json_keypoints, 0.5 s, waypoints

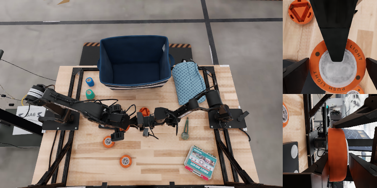R -65 92 148, -12 99 -4, 0 4 100, 24. L -71 112 153, 6 -39 -92, -99 -13 -1, 69. Camera -301 9 1037, 42 0 -91, -1 -100 -1
{"right": {"points": [-50.6, -27.3, 153.1, -64.9, 90.8, 126.4, -64.9, 92.6, 170.2]}, "left": {"points": [-78.3, 158.4, 263.5, -114.5, 105.9, 152.6, -26.6, 117.5, 153.9]}}

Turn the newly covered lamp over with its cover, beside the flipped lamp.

{"right": {"points": [-48.2, -35.6, 157.6, -66.0, 81.1, 130.0, -58.6, 85.1, 162.3]}, "left": {"points": [-77.3, 181.9, 296.8, -105.2, 131.1, 185.4, -32.3, 143.9, 185.9]}}
